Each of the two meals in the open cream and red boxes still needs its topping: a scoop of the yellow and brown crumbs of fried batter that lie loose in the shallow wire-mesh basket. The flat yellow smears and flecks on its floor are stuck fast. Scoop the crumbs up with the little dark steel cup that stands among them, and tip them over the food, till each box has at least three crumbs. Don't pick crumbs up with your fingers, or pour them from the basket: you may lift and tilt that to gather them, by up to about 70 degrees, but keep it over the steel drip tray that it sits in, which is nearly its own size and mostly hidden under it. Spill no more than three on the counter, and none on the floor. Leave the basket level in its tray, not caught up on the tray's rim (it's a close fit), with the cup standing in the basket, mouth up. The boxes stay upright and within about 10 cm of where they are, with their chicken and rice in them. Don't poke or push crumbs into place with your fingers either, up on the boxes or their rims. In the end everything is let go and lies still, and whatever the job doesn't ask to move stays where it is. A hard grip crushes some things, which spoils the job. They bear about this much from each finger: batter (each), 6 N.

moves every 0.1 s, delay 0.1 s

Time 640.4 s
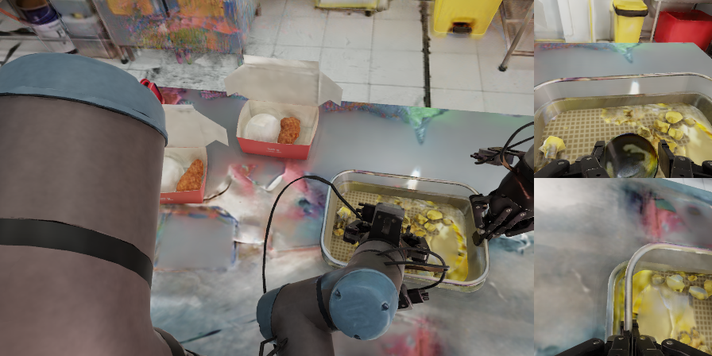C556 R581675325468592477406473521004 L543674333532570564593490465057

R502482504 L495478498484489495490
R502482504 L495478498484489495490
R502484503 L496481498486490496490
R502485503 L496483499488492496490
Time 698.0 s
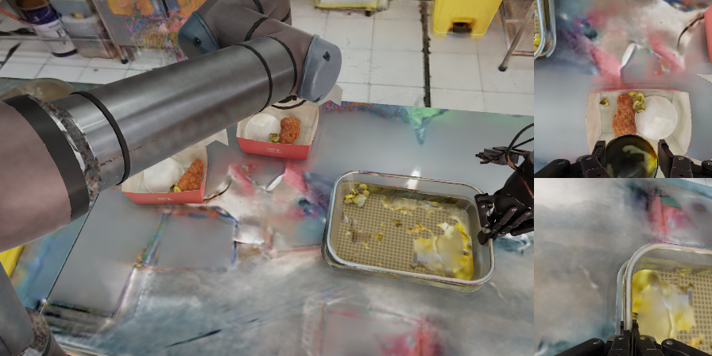C556 R583677325469592477406474521004 L493648398504599515403500523056

L499497499495500501490
L499497499495500501490
L499498500496500501490
hold
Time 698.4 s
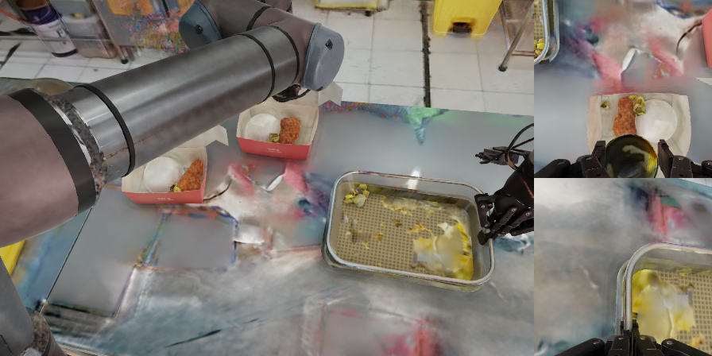C556 R583677325469592477406474521004 L493647398503599511403500523056

hold
hold
hold
hold
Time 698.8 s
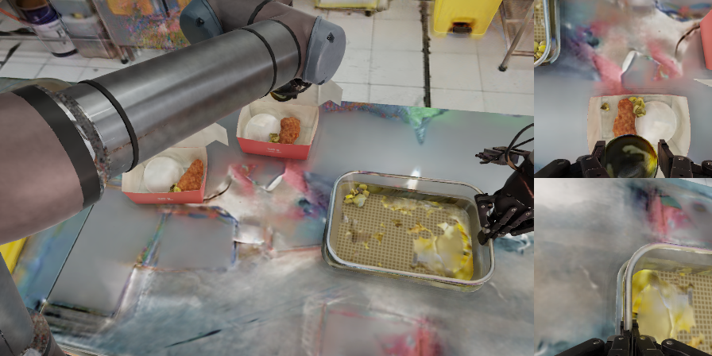C556 R583677325469592477406474521004 L493647398502599510403500523056

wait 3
L505503496498500500490
L517511486492501500490
L535522470484503500490
L555533449473504501490
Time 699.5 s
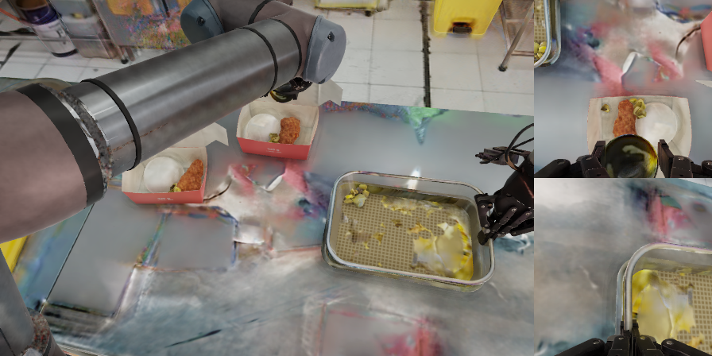C556 R583677325469592477406474521004 L494649396503600506403501523056

L572541428464504502490
L584543409455503504490
L568533424464502504490
L571529415460500506490
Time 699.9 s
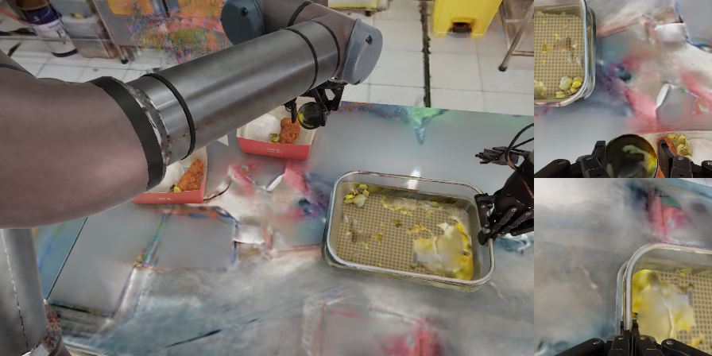C556 R583677325469592477406474521004 L512659379501597476404507525056

L573524408458498508490
L577520400455495511490
L561513419464496510490
L559508421465494511490
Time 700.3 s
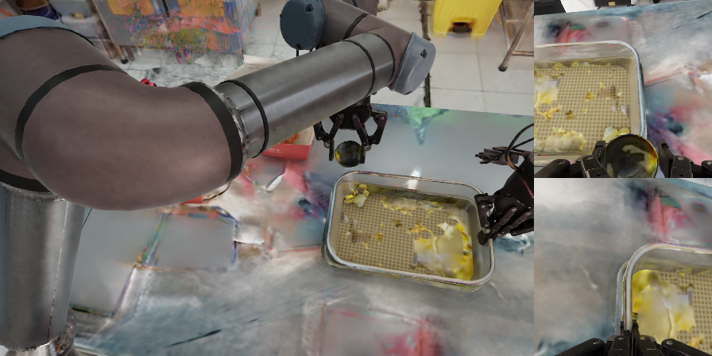C556 R583677325469592477406474521004 L527664361497586448403509522056

L554504428468494512490
L550502434471493512490
L541501447477494510490
L528500464484496507490
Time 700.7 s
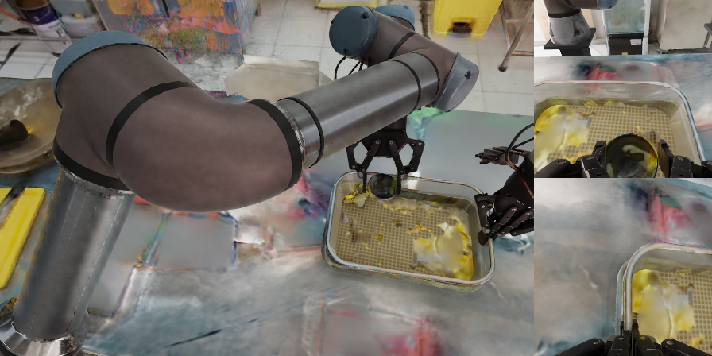C556 R583677325469592477406474521004 L541666342493566425401505514056

L517500478491498504490
L510500488495499502490
L505500494
L503500496
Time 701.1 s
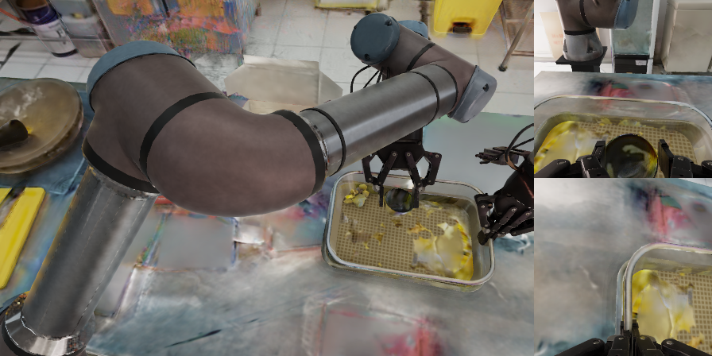C556 R583677325469592477406474521004 L545666337492559420401503511056

L502500498
hold
hold
hold
